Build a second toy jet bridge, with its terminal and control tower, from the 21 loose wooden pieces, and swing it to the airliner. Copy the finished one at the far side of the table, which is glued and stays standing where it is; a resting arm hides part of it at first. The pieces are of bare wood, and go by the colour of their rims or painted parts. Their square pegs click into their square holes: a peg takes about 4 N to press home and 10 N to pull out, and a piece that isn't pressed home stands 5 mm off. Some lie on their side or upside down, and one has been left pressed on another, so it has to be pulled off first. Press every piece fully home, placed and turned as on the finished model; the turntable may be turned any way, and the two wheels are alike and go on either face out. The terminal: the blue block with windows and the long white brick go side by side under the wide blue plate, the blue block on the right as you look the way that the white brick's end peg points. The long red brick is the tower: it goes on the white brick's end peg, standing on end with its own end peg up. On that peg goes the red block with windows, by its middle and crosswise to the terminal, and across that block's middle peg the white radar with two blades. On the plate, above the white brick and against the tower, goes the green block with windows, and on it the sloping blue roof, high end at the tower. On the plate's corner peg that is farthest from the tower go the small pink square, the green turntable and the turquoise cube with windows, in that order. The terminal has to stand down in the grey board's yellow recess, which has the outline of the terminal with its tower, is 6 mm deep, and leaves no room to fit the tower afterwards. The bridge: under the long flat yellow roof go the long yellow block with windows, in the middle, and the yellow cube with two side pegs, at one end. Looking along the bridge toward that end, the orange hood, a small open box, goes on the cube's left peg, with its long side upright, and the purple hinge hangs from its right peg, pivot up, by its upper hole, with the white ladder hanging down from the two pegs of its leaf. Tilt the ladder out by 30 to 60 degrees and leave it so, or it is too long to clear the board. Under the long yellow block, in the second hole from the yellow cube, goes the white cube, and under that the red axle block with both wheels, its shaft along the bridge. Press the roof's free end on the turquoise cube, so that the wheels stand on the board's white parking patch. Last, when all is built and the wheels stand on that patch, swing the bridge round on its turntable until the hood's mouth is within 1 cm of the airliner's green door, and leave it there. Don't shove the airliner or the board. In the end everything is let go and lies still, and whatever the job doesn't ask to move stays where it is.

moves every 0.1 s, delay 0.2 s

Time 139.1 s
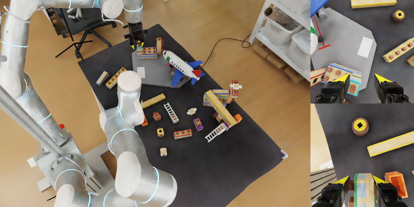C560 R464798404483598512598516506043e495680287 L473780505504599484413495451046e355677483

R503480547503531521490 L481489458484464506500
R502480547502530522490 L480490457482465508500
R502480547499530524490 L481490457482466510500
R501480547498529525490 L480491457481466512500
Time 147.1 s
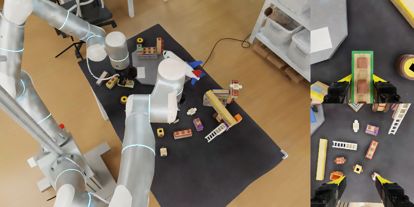C560 R515765381500600500556500417057e489676259 L455813463501600500481501402031e360670470

L499505499
L499502500
hold
hold
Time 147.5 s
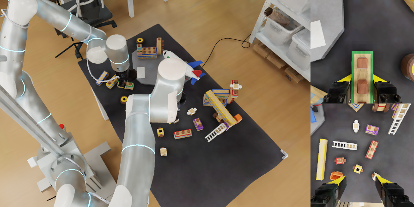C560 R515765381500600500556500417057e489676259 L454816463500600500481500402031e362671471

hold
L500500500500499501516
L500500500500499501516
L500500500500500500514
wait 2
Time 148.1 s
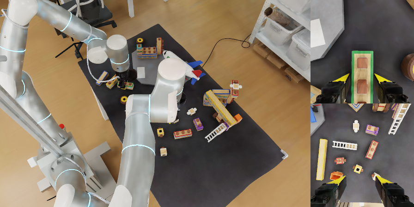C560 R515765381500600500556500417057e489676259 L454817463500600500481500402045e362671471

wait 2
L500489500
L500477500
L504469500
L506466500
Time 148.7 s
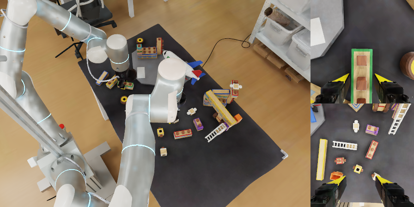C560 R515765381500600500556500417057e489676259 L452814462498600500482499402046e360670470

L505477500
L505488500
L502497500
hold
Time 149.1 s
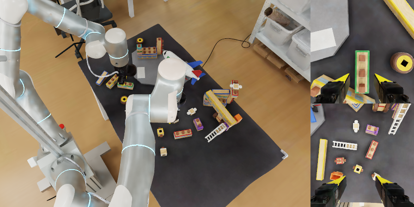C560 R515765381500600500556500417057e489676259 L454806463499600500482500402046e355667469

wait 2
L490498504500489500500
L478497509500478500500
L464496516500468500500
L456495519500461500500
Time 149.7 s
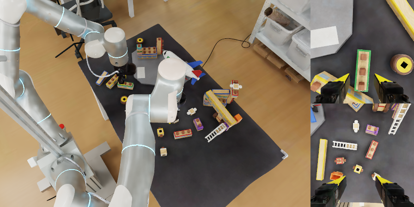C560 R515765381500600500556500417057e489676259 L451805464500600500498500400046e351666468

L453494520500460500500
L452493520500460500500
L453493520500460499500
L453493520500460499500
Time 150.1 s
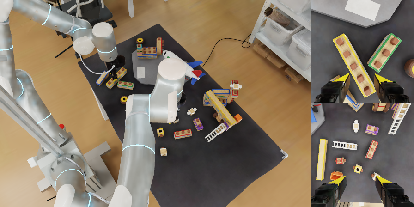C560 R515765381500600500556500417057e489676259 L434803471499600500554500416046e337663467

L466501514500473499500
L480508508500486500500
L490508502499494500500
L495505500
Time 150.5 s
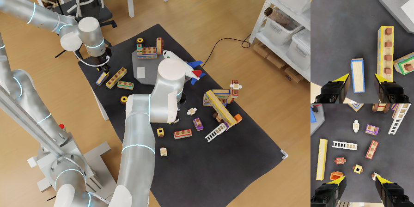C560 R515765381500600500556500417057e489676259 L421803477501600500583500445046e325662466

L497502500
L498501500
L498501500
L498501500
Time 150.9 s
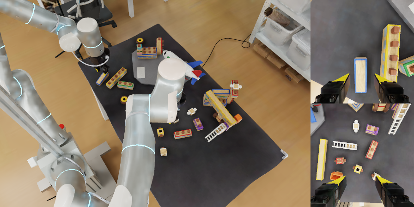C560 R515765381500600500556500417057e489676259 L420804477501600499584499446046e326662466

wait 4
L499514500
L498528500
L494534498
L493532498500499503500
L496521498
L497513498
